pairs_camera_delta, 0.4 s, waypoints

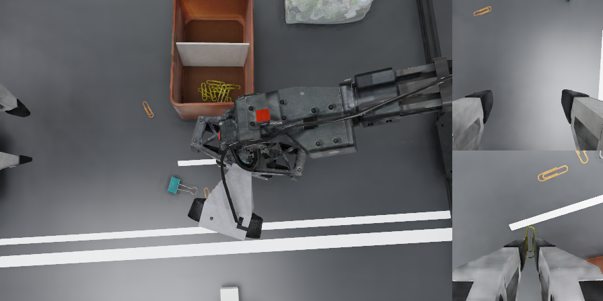R 33 15 643, 2 20 98, -96 -27 8, 6. L -264 -20 544, 49 12 86, 14 97 -22, 56. Camera 714, 1 -21 -98

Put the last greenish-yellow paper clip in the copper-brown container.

R: position x=-40 y=-117 z=-43 rotation rx=+0.0 ry=-1.5 rz=+0.2 grip=-6 | L: position x=+0 y=+0 z=+0 rotation rx=+0.0 ry=+0.0 rz=+0.1 grip=+1
